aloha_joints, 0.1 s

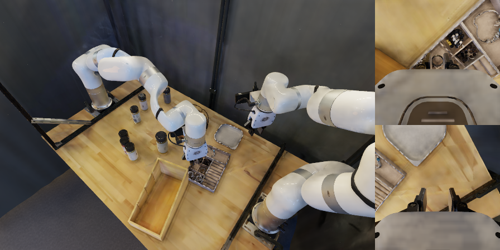R joints 156 26 -205 30 -15 53 1, 249 -329 170, 0 0 -100, 80 -61 0, 37. L joints 12 63 -25 128 24 68 -154, 7 -168 60, 0 -1 -100, 83 -56 0, 20. Camera -386 -436 895, 50 40 -77, 62 -79 0
[0.203, 1.095, -0.441, 2.240, 0.422, 1.182, -2.692, 0.23, 2.726, 0.450, -3.584, 0.519, -0.268, 0.927, 0.010, 0.41]

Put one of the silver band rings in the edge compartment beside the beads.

[0.187, 1.137, -0.431, 2.294, 0.422, 1.190, -2.691, 0.10, 2.726, 0.450, -3.584, 0.519, -0.268, 0.927, 0.010, 0.42]
